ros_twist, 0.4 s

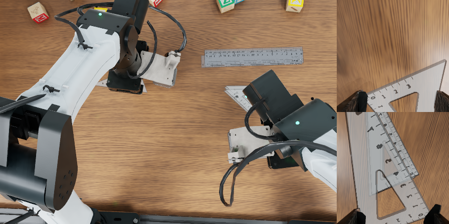R 189 -123 73, 0 -2 -100, 99 16 0, 55. L 320 172 33, -7 2 -100, -99 10 8, 55. Camera 139 2 851, 13 11 -99, 3 -99 -11

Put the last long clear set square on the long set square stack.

right_twist: {linear: {x: -0.004, y: -0.001, z: -0.025}, angular: {x: 0.02, y: 0.01, z: 0.01}}
right_gripper: {position: 0.052}
left_twist: {linear: {x: -0.081, y: -0.163, z: 0.039}, angular: {x: 0.00, y: 0.00, z: 0.88}}
left_gripper: {position: 0.051}
